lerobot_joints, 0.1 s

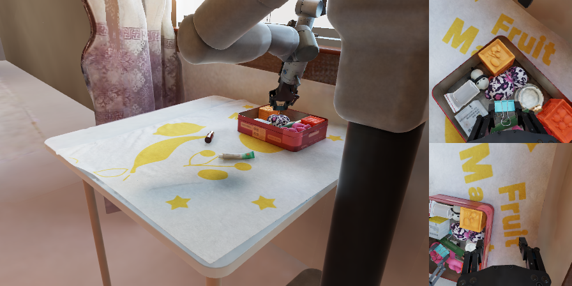R joints 73 60 -86 -78 107 68 -9, 468 -310 142, 10 26 -96, 20 -95 -23, 56. L joints -56 4 93 -92 -102 26 62, 370 -165 95, 47 -35 -81, -59 -80 1, 30. Camera -225 623 384, 70 -60 -40, -65 -76 0
{"right_j1.pos": 72.6, "right_j2.pos": 60.5, "right_j3.pos": -86.1, "right_j4.pos": -77.7, "right_j5.pos": 107.2, "right_j6.pos": 68.1, "right_j7.pos": -8.8, "right_grip.pos": 77, "left_j1.pos": -56.3, "left_j2.pos": 4.2, "left_j3.pos": 93.1, "left_j4.pos": -91.8, "left_j5.pos": -102.4, "left_j6.pos": 26.1, "left_j7.pos": 62.0, "left_grip.pos": 41}

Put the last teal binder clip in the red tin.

{"right_j1.pos": 72.6, "right_j2.pos": 60.5, "right_j3.pos": -86.1, "right_j4.pos": -77.7, "right_j5.pos": 107.2, "right_j6.pos": 68.1, "right_j7.pos": -8.8, "right_grip.pos": 78, "left_j1.pos": -56.1, "left_j2.pos": 4.2, "left_j3.pos": 93.1, "left_j4.pos": -92.0, "left_j5.pos": -102.5, "left_j6.pos": 26.1, "left_j7.pos": 62.2, "left_grip.pos": 27}
